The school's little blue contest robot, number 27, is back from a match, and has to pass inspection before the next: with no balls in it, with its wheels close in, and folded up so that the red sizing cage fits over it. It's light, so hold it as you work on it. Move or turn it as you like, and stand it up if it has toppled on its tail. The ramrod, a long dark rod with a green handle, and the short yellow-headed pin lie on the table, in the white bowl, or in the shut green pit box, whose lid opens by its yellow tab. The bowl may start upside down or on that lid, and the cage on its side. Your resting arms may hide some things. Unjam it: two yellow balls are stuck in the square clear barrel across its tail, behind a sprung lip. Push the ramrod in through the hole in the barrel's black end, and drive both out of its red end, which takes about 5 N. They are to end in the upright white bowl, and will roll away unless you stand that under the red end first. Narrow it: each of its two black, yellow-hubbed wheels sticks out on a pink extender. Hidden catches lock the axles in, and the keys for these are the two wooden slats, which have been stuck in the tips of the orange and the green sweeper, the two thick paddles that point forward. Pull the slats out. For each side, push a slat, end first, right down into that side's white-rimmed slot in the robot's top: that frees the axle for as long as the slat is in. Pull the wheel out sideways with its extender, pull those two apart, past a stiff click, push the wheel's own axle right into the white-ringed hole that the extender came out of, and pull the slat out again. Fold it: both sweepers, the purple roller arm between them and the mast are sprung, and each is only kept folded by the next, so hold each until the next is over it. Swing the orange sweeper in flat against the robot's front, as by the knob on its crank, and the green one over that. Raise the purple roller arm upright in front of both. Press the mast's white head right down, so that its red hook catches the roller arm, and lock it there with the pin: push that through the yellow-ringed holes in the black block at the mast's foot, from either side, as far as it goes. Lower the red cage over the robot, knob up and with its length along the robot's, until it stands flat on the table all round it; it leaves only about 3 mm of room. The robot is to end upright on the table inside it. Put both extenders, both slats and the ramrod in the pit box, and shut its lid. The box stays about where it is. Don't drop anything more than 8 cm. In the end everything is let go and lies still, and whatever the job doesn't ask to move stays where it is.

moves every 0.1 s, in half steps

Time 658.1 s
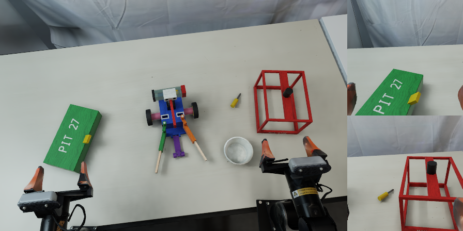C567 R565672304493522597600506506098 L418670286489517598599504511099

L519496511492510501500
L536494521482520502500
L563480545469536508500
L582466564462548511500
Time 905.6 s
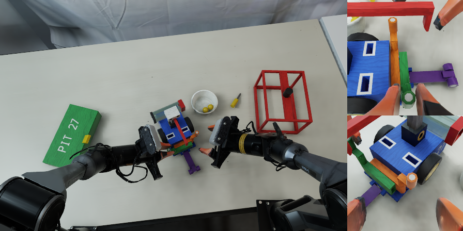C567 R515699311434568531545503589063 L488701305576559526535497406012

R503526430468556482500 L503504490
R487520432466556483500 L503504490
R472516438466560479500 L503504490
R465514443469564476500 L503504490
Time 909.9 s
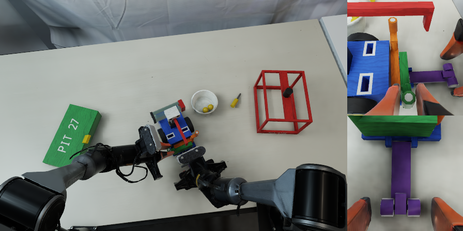C567 R506717293483590539591500541052 L488701305576559526535497406012

R500500500500500500492 L503504492
R500500500500500500492 L503504490
R500500500500500500492 L503504492
R500500500500500500492 L503502492
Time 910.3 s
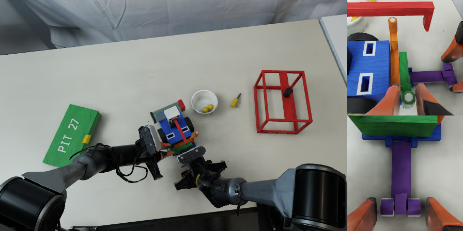C567 R506717293482590539591500541040 L488701305576559526535497406012

R500500500500500500492 L503502492
R502498502502502498492 L503504492
R502498502502502500495 L503502492
R500500502502500500495 L503502494
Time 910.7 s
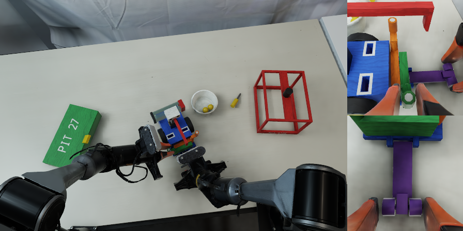C567 R506717293482590539591500541038 L488701305576559526535497406012

R500500502502500500506 L503502494
R502498502 L503502492
R502500500 L503502492
R500500500 L503502494
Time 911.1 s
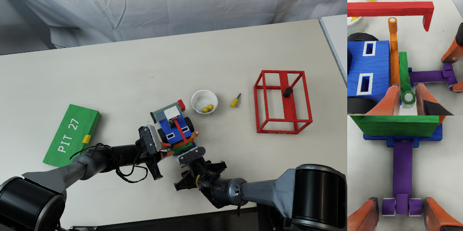C567 R506717293482590539591500541038 L488701305576559526535497406012

R502500502 L503502494
R500500502 L503502494
R500500500 L503502492
L503502492
R500486502502500500500 L503502494
R499474504504500501500 L503502494
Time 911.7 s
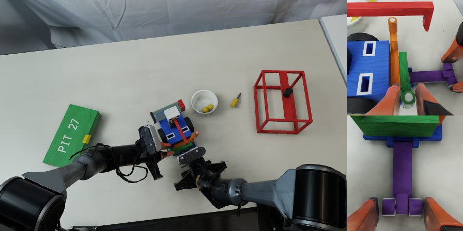C567 R506716293482590540591500541038 L488701305576559526535497406012

R496454512510502503500 L503502494
R493440519513502506500 L503502494
R488436533517502506500 L503502494
R482436542517502506500 L503502494
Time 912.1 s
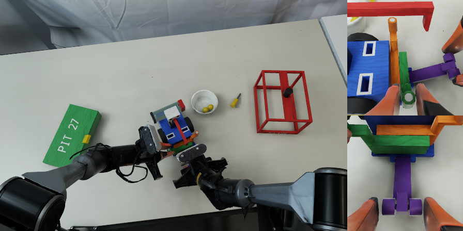C567 R505708295479587545591500541038 L488701305576559526535497406012

R477444553517502506500 L503502494
R473450563517502508500 L503502494
R474466561515500508500 L503502494
R477480553513500506500 L503502494
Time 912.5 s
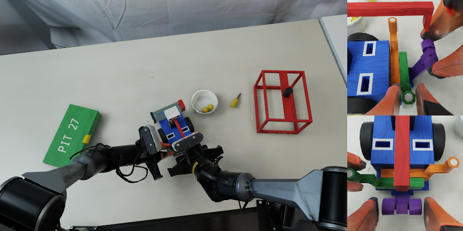C567 R501701304476581554591500541038 L488701305576559526535497406012

R482490540510500503500 L503502494
R486496532508500503500 L503502494
R491498521 L503502494
R496498514 L503502494
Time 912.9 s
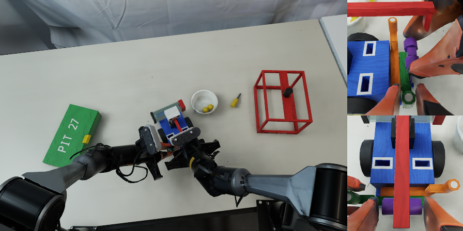C567 R499700308475578557591500541038 L488701305576559526535497406012

R497498508 L503502494
R499498506 L503502494
R499498506 L503502494
R499498506 L503502494
R499498504 L503502494
R499498504 L503502494
R499500504 L502496502500500498500
R499498504 L501488510503498496500
R499498504 L501490510502498498515
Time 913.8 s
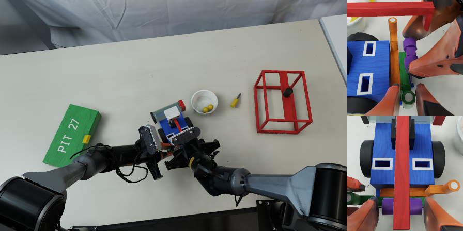C567 R499700308475578557591500541038 L487702304576559526535497406015

R499498504 L499494506500498498515
R499498504 L501490506503498496508
L506480513507500495500
L508476515509502493500
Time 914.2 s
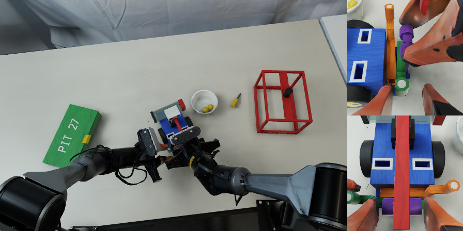C567 R499700309475578557591500541038 L486704303575562525536494407026

L510476517509502493500
L492464511507500493500
L476454501507500495500
L467454493504502497500
L468464486
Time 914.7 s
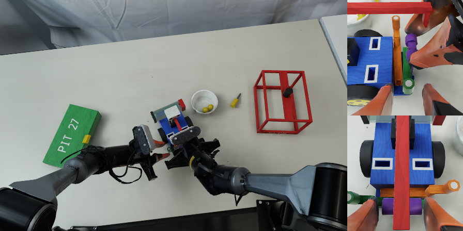C567 R499700309475578557591500541038 L483698304576559527536497407026

L480478487502500498500
L491486495502496498500
L489478509515482506500
L483466522529466512500
